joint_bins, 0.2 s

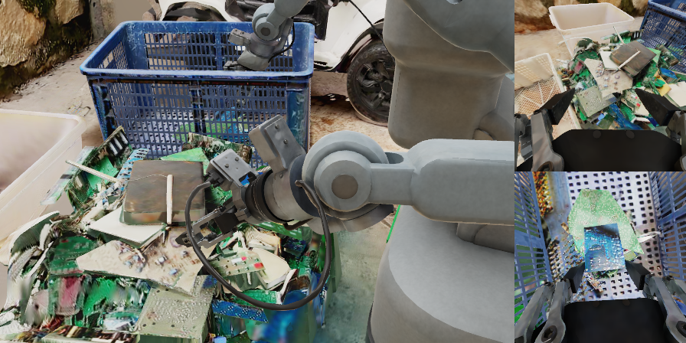R joints 20 48 -119 53 116 -18 -9, 572 -480 123, 31 -1 -95, 18 -98 7, 72. L joints 122 -72 -71 -135 -25 30 34, 287 326 354, 75 -24 -61, -28 -96 4, 101. Camera -33 914 859, 31 -79 -53, -93 -37 0

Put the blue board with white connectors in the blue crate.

124 131 129 124 130 128 130 79 128 128 128 128 128 128 128 255
